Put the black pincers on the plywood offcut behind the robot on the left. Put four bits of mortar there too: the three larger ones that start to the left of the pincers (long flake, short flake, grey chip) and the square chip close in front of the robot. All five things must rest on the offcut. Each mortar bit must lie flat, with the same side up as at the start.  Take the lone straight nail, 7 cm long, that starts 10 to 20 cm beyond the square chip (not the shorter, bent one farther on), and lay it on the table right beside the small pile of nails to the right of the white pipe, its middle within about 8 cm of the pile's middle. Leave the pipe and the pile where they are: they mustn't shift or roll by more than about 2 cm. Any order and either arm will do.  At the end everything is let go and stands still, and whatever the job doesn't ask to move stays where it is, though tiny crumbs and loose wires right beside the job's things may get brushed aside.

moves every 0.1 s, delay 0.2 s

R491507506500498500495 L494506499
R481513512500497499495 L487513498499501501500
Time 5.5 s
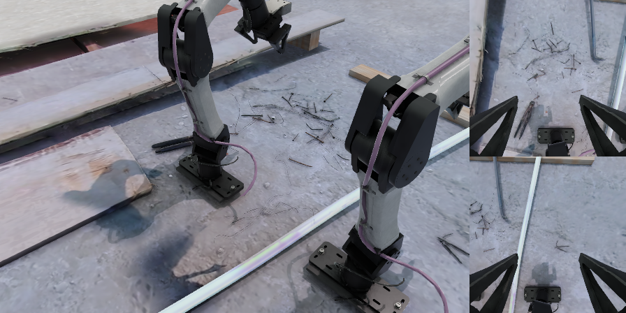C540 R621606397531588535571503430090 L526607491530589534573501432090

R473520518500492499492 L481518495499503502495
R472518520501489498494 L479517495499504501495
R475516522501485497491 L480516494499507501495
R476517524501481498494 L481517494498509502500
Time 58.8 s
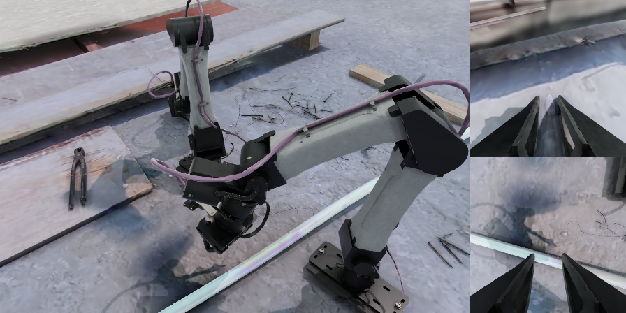C540 R492657367469594516563508577040 L456678531472555579594500533024

L504516493494501497493
L504514494494501498493
L504512495495501498494
L503510495496501498494
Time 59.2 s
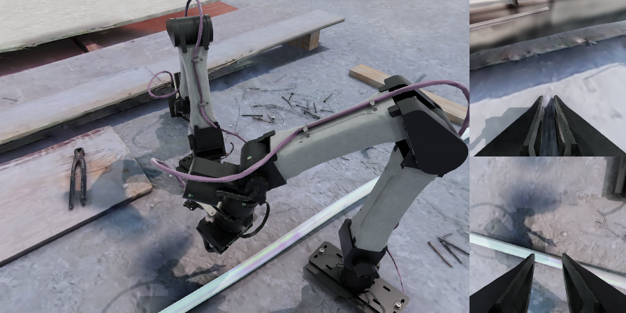C540 R492657367469594516563508577040 L456678531472554579594501533014

L503506496497501498495
L503503497497501499495
L502494500500501499506
L501485503502501500500
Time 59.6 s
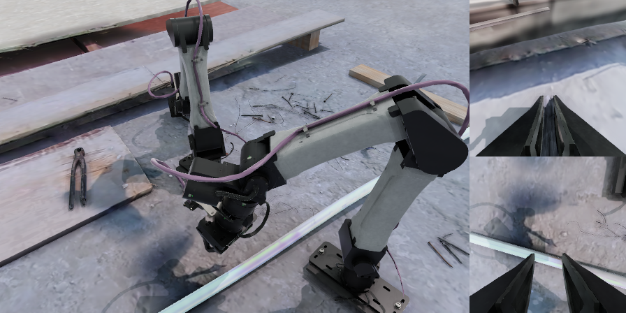C540 R492657367469594516563508577040 L456678531472554579594501533014

L501481503503501501500
L501482502503501500500
L502492501
L502501499
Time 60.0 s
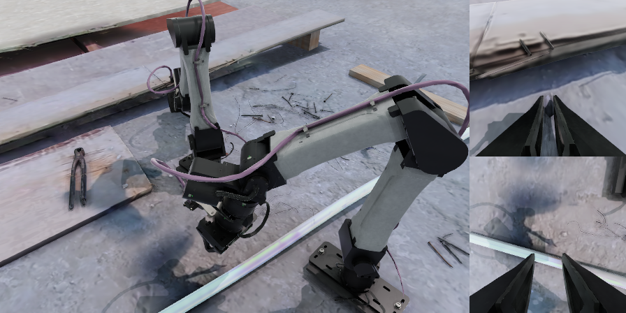C540 R492657367469594516563508577040 L456670532471549582594500533014

L503506498497501499500
L503506498497501499500
L502505499
L502504499
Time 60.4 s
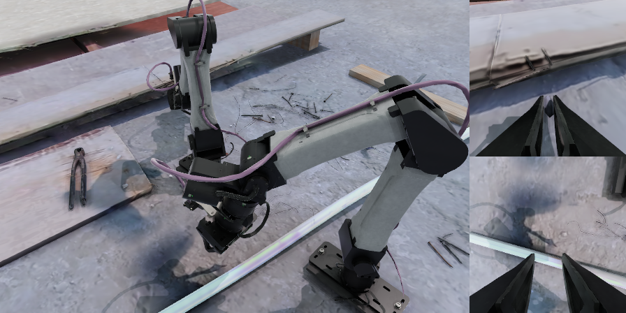C540 R492657367469594516563508577040 L456669532471549582594500533014

L502503500
L501502501
hold
hold
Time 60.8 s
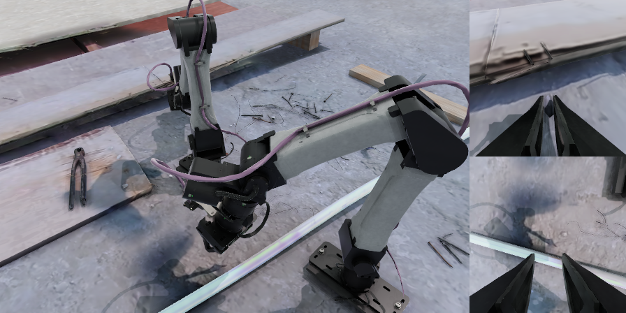C540 R492657367469594516563508577040 L456671531471551581594500533014

hold
L496495491
L492491480501500501500
L488488467501497501500
L484490459500494501500
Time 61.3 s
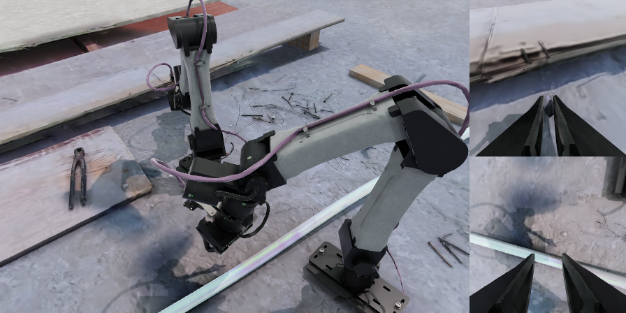C540 R492657367469594516563508577040 L456669530472551582595499533014

L485496458498493500500
L485501457496491500500
L486505456495490499500
L486508455494490499500
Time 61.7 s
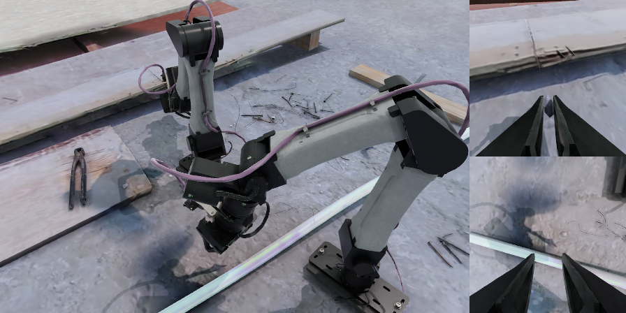C540 R492657367469594516563508577040 L450664518465548580591499541014

L484509454494489498500
L485510454493489498500
L487511454493489498500
L488513454492490497500
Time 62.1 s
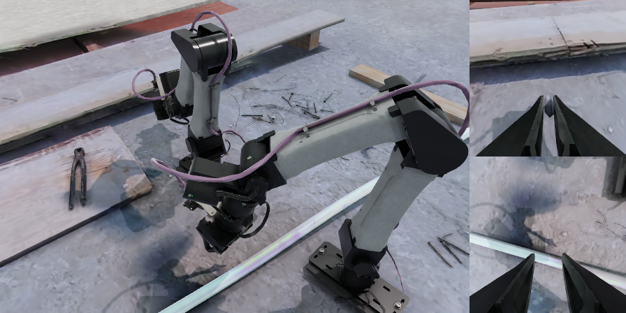C540 R492657367469594516563508577040 L444663505455550574585499552014

L489515453492490497500
L490515453491491496500
L492516454491492496500
L493516455491492495500
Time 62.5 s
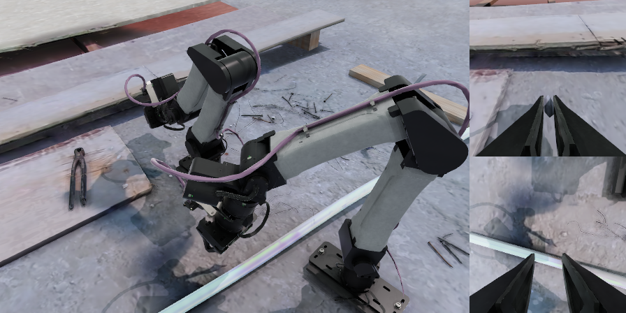C540 R492657367469594516563508577040 L438662494446551567578500563014

L495519456491492494500
L497519456491493493500
L497519457491493493500
L497517458492494493500
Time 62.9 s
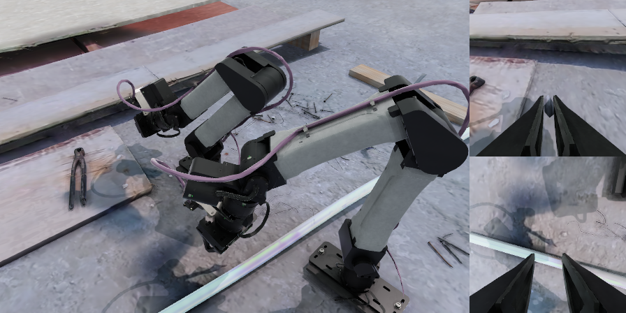C540 R492657367469594516563508577040 L431662478437555555567503574014

L496513461493494494500
L494508462494494495500
L492502464495495496500
L490500465495496497500
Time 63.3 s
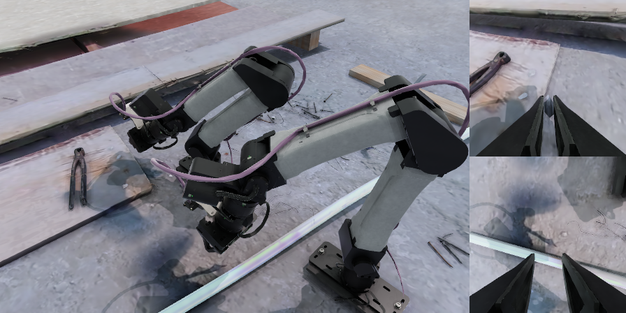C540 R492657367469594516563508577040 L428667463434562542556504583014

L494500479497499498500
L497504483497502497500
L498504484498503497500
L494502481498502498500
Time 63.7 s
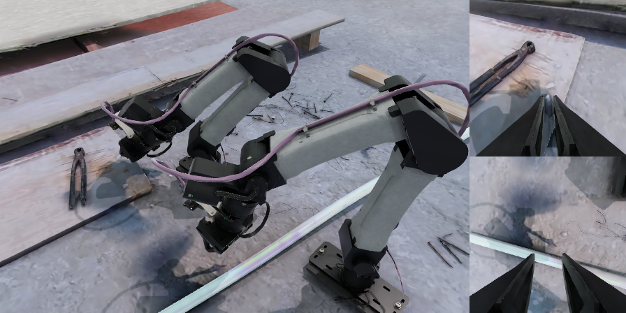C540 R492657367469594516563508577040 L425667453434566535550505586014

L495499487
L498503493500504498500
L500505496500504497500
L500506496501503497500
